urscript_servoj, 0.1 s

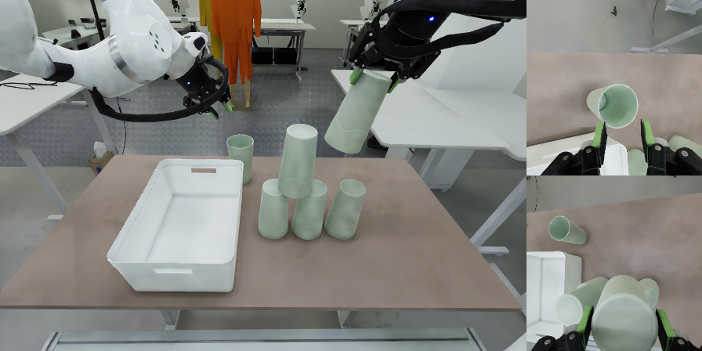R joints 33 -34 -7 -121 -3 112 31, 426 -214 410, 34 20 -92, -1 -98 -21, 69. L joints -51 -1 30 -114 -26 140 -7, 605 121 267, 34 -45 -83, -2 -88 47, 39. Camera -79 11 576, 78 -2 -63, -1 -100 2
servoj([0.5764, -0.5851, -0.1215, -2.1112, -0.0528, 1.9494, 0.5458]) # right
rq_move(43) # right
servoj([-0.8916, -0.0252, 0.5216, -1.9921, -0.4564, 2.4491, -0.1166]) # left
rq_move(134) # left

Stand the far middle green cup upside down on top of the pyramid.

servoj([0.5633, -0.5879, -0.0453, -2.1621, -0.1242, 1.9502, 0.6033]) # right
rq_move(167) # right
servoj([-0.8939, 0.0552, 0.5054, -1.9387, -0.2836, 2.4363, -0.2362]) # left
rq_move(133) # left
